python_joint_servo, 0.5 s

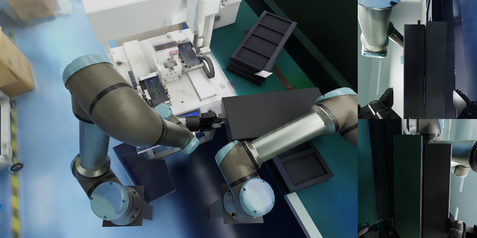R joints 21 -21 39 -18 -73 271, 379 -654 105, -8 100 0, 0 0 100, 68. L joints 40 -66 130 -66 125 -270, 344 -195 103, 8 -100 0, 0 0 -100, 88. Camera -80 18 958, 46 -1 -89, -2 -100 0
right.servo_j([0.362, -0.375, 0.679, -0.319, -1.281, 4.729])
right.gripper.move(0.068)
left.servo_j([0.692, -1.147, 2.277, -1.146, 2.178, -4.711])
left.gripper.move(0.088)

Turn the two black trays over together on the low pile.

right.gripper.move(0.028)
left.servo_j([0.640, -1.119, 2.219, -1.115, 2.125, -4.711])
left.gripper.move(0.087)
